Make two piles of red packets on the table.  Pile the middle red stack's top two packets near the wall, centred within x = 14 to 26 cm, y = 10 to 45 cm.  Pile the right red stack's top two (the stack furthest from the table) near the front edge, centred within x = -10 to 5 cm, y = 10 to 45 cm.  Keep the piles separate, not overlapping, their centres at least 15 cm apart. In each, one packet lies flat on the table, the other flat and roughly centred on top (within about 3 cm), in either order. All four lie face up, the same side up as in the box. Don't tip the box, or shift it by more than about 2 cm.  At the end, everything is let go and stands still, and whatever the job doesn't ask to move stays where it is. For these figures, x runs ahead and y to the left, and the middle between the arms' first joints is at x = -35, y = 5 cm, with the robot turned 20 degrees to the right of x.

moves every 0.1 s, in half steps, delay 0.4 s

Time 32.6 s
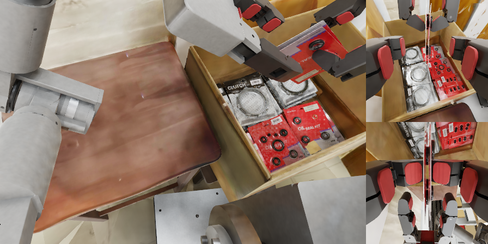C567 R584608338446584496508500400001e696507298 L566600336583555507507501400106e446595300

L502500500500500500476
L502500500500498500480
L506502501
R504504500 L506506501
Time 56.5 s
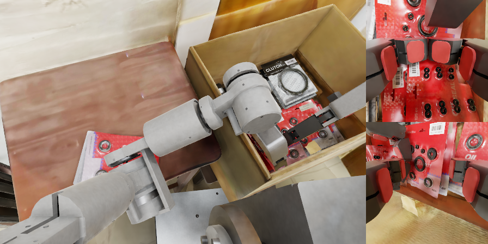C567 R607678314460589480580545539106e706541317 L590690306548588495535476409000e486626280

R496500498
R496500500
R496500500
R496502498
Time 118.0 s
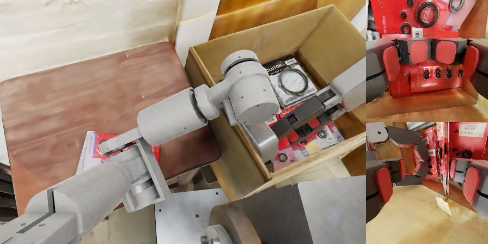C567 R594667311437565457569572508106e705555321 L577689301538592490535476409000e483622285

R497500494496494500500
hold
hold
hold
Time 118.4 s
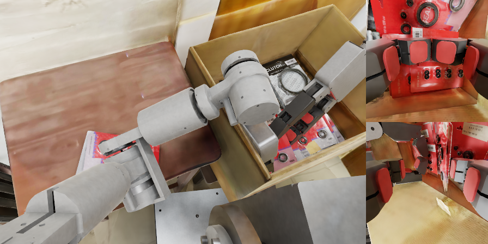C567 R593667311447562442571570510106e688562329 L577689301538592490535476409000e483622285

hold
R500496496504494504500
R501492492507488509500
R503492488511484513500
R503494488514482518500
R505498491510484515500
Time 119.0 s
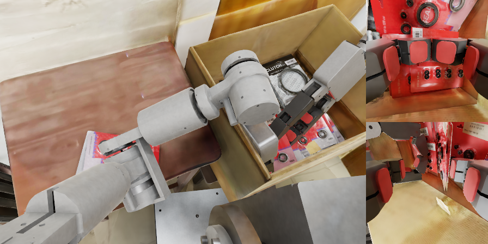C567 R593667311448562441570570511106e686563329 L577689301538592490535476409000e483622285

R507500493509486511500
R507500495509490509500
R506500497509492509500
R504502498511502507500
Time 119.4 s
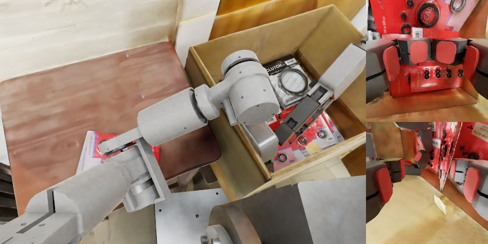C567 R593666308449561439560576525106e687563329 L577689301538592490535476409000e483622285

R500502496513510508500e557464480
R498504498515518508500e576460466
R496504498517524506500
R498506500515526506500
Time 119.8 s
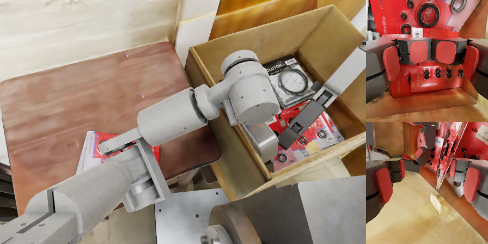C567 R594666307448561440553578534106e690562328 L577689301538592490535476409000e483622285

R498506502515526506500
R500504502512520503500
R502504504508514503500
R500504504504508500500
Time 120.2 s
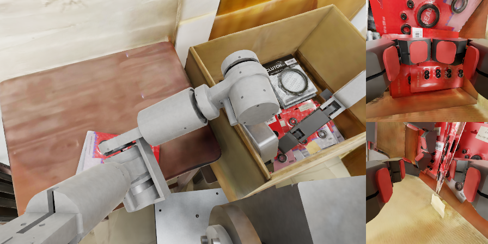C567 R593666305438564455553577536106e706555321 L577689301538592490535476409000e483622285

hold
hold
hold
hold
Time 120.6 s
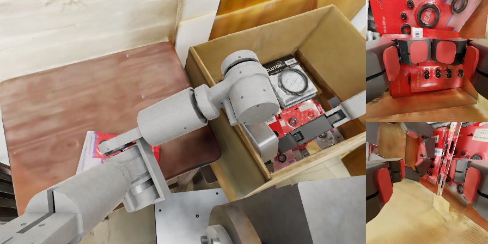C567 R593667305431565468555576534106e717554313 L577689301538592490535476409000e483622285

R500500500498502500500
R498502502498504500500
R496502502496504498500
R496502502496504498500
R496504500496506498500
R498504504498506498500
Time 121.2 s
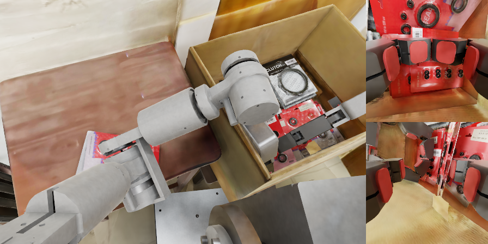C567 R592667306431565469556576534106e718553313 L577689301538592490535476409000e483622285

R496502502
R496502502498504500500
R496504502496504498500
R496504502496504498500
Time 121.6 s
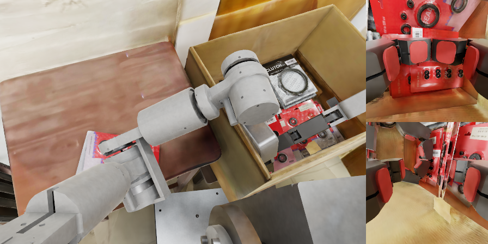C567 R592668306431565470558576530106e717553313 L577689301538592490535476409000e483622285

R496504500
R498504502498504498500
hold
R498502500
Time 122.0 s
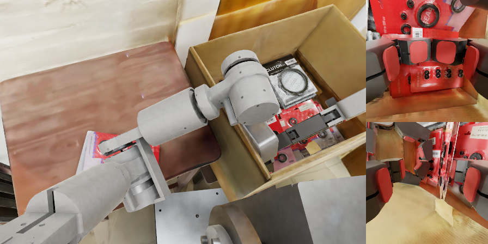C567 R591668306431566471560575527106e717553313 L577689301538592490535476409000e483622285

R496502498
R496504498
R496504500
R496502500500500498500
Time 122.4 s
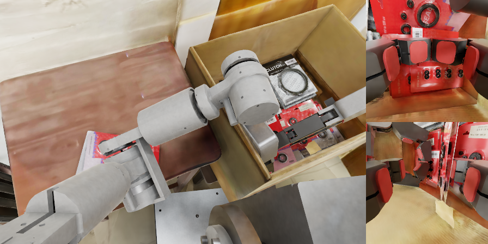C567 R591669306431566471561575525106e717553314 L577689301538592490535476409000e483622285

R498504498
R498504498
R496504498
R496504500500500498500
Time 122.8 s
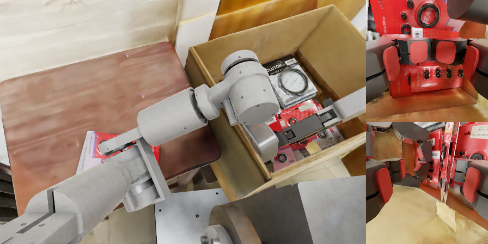C567 R590670306431567471562575525106e716554314 L577689301538592490535476409000e483622285

R498502500
R496502498
hold
hold
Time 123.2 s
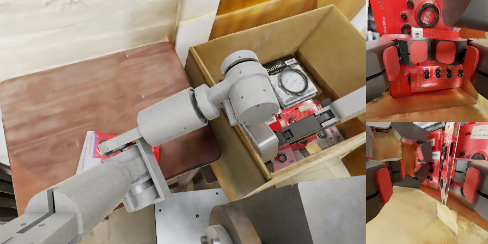C567 R589670306431567472562574525106e715553315 L577689301538592490535476409000e483622285

hold
hold
hold
R504506500502502498482
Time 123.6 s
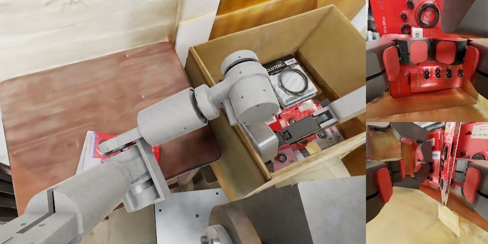C567 R588671306432567472563574525106e714553315 L577689301538592490535476409000e483622285

R508512503502502496482
R512518503502500496483
R513522506503500494487
R511522505503500494491
R509518505503500494480
R509518505501500494481
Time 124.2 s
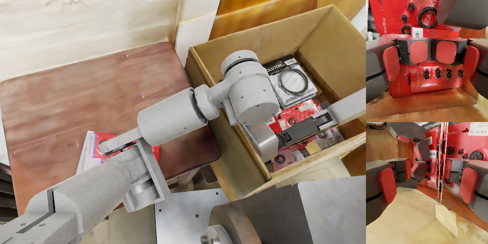C567 R590673305433569473564572526070e714553315 L577689301538592490535476409000e483622285

R510518503501500494486
R508516503503502494486
R508516505502500496487
R508514503500500496488
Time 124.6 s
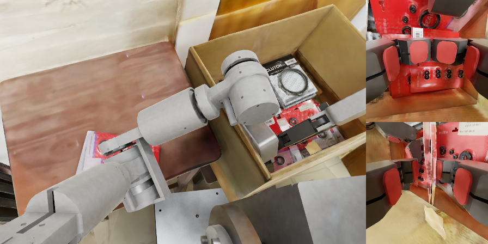C567 R592677307436572474567569527030e713552316 L577689301538592490535476409000e483622285

R506512501502500496482
R502506500
hold
hold
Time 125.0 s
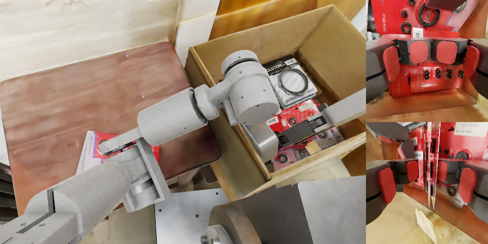C567 R594680308438575475570566527012e711552317 L577689301538592490535476409000e483622285

hold
hold
R502500500500500498498
hold
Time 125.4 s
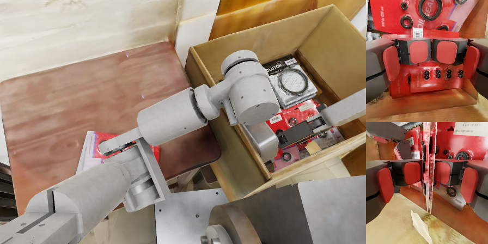C567 R594682308439576476571565527002e711551317 L577689301538592490534476409000e483622285

hold
hold
hold
R498500500498498500498
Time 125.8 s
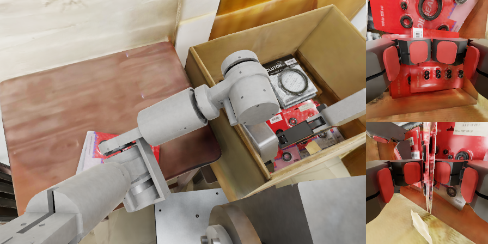C567 R594681308440576476571565528002e710551317 L577689301538592490534476409000e483622285

R498502502496498498498
R496502502494496497498
R494502503494492497498
R494502503494492497498
R494502501494494497499
R496502502494494497499
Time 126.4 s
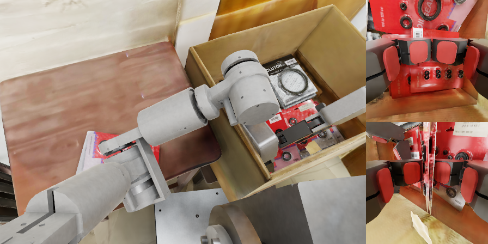C567 R594682308441577474571564528002e708551319 L577689301538592490534476409000e483622285

R496500504494494497499
R496500504494494499499
R496500504494494499499
R498498502494492497499
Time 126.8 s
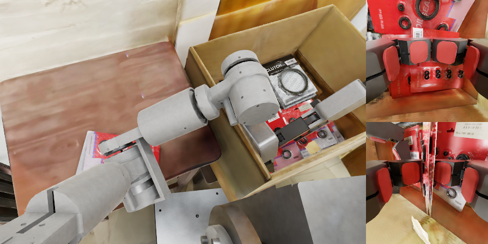C567 R593682309444577468571564529002e703551322 L577689301538592490534476409000e483622285

R498496504494492497499
R499496506494492497499
R499494506492492497499
R499492506492494497500
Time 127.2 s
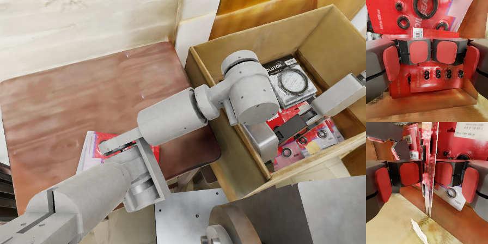C567 R593683309447576462571564529001e697553324 L577689301538592490534476409000e483622285

R501494506494494499500
R500496502
hold
hold
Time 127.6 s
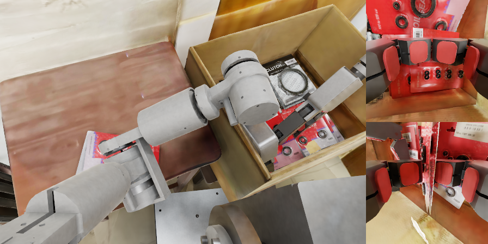C567 R594682310451575456571564530001e691555327 L577689301538592490534476409000e483622285

hold
hold
hold
hold
